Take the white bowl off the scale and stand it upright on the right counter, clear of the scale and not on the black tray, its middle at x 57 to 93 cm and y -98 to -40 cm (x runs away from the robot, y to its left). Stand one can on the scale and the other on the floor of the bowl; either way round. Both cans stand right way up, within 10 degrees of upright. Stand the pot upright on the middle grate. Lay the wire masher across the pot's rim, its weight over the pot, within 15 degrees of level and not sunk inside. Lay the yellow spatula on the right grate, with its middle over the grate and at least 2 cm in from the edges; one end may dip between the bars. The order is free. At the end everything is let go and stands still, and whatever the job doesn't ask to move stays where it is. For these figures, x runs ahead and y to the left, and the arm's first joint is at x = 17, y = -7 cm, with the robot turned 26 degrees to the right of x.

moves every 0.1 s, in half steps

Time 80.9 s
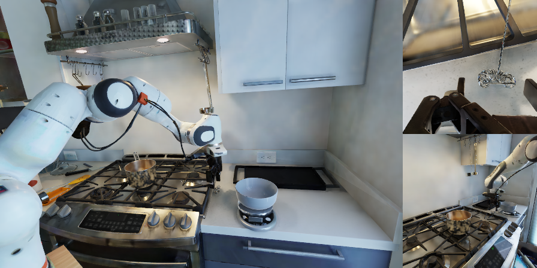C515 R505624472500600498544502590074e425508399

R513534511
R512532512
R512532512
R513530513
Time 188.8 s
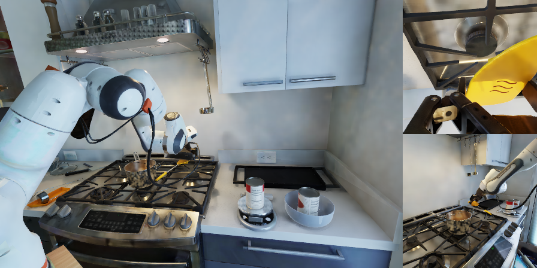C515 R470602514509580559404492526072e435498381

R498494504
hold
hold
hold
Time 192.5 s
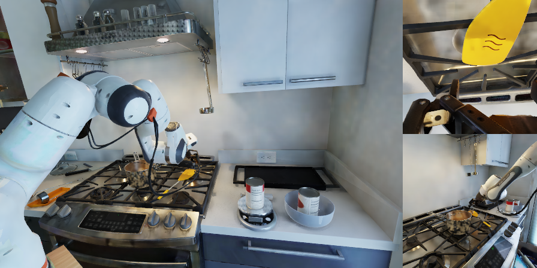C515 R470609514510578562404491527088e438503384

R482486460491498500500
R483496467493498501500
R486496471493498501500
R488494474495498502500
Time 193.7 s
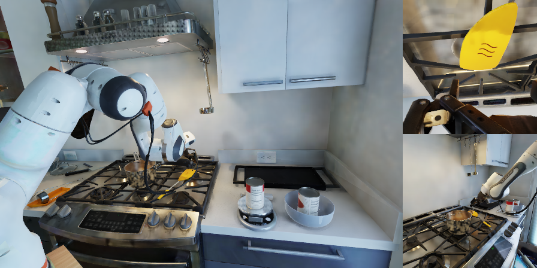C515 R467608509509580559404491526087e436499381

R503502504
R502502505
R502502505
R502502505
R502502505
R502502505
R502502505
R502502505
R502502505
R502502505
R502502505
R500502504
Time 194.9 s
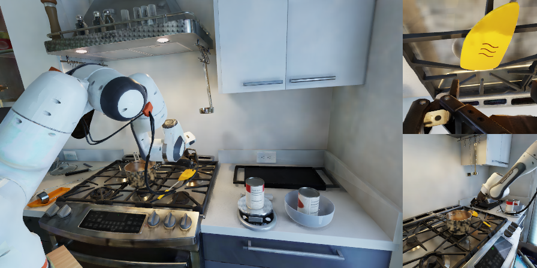C515 R468608509509580560404491526087e436499381

hold
hold
hold
hold
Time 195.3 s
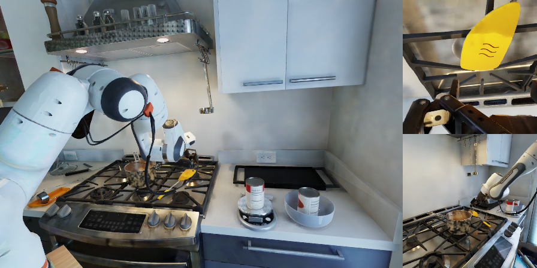C515 R468608510509580560404491526087e437500381

hold
hold
hold
hold
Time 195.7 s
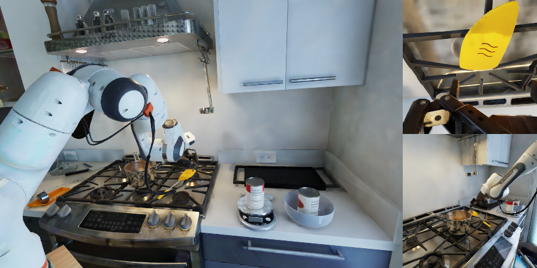C515 R467608510508580560404491526087e437500381

hold
hold
hold
hold
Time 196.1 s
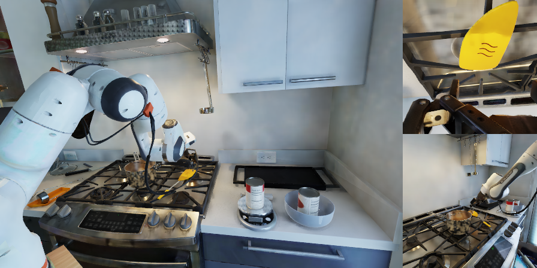C515 R467608510508580560404491526087e437500381

hold
hold
hold
hold
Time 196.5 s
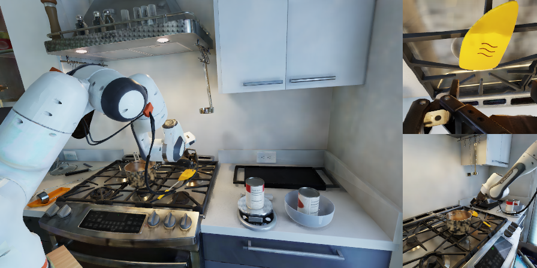C515 R467608510508580560404491526087e437500381

done
